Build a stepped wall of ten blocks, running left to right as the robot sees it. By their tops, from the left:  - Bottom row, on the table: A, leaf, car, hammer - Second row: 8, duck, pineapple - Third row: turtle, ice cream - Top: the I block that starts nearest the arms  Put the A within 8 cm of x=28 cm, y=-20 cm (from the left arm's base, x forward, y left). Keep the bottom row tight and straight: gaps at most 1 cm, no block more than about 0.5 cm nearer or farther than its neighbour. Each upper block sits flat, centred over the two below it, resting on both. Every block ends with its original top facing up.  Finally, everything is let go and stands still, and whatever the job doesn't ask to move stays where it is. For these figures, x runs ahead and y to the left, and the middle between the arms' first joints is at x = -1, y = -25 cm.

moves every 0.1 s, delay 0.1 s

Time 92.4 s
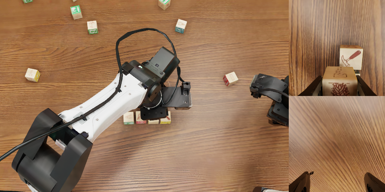C571 R583696309501600499547501588062 L509713316526596503504502400030

L498510489496501499490
L498508489496501499490
L498508489496501499490
L498508489496501499490
L498508489496501499490
L498508489496501499490
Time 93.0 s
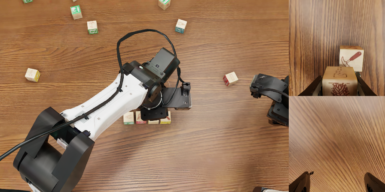C571 R583696309501600499547501588062 L509714315526596503504502400030

L499505491497500499490
L500502495
L501500497
hold
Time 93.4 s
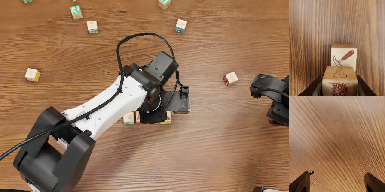C571 R583696309501600499547501588062 L508715313526596500503499400030

hold
hold
hold
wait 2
L501497500
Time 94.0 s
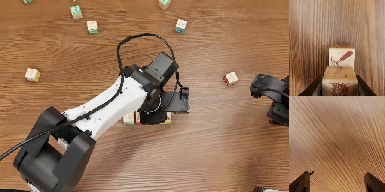C571 R583696309501600499547501588062 L508716313527596499503498400030

L502496499
L502496499
L502496499
L501496500
L500496500
L500496501
L500496501
L500496501
L500496501
L500496501
L500496501
L500497501
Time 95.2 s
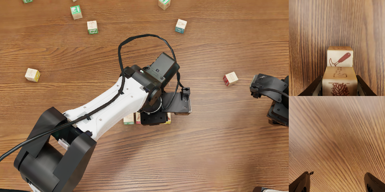C571 R583696309501600499547501588062 L509716312527596499503498400030

L500497501
L500497501
L500497501
L500497501
L500497501
L500497501
L500497501
L500497501
L500498500
